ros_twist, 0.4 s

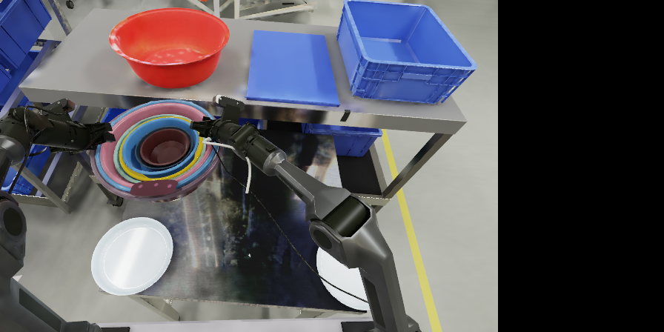R 524 83 162, 72 42 -55, -18 88 44, 45. L 470 384 153, 56 -19 -80, -18 92 -34, 47. Camera -14 8 701, 60 -4 -80, -1 -100 4

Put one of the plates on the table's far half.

right_twist: {linear: {x: -0.107, y: -0.098, z: 0.012}, angular: {x: -0.28, y: 0.19, z: -0.04}}
right_gripper: {position: 0.040}
left_twist: {linear: {x: -0.004, y: 0.011, z: 0.038}, angular: {x: 0.00, y: 0.02, z: 0.00}}
left_gripper: {position: 0.047}
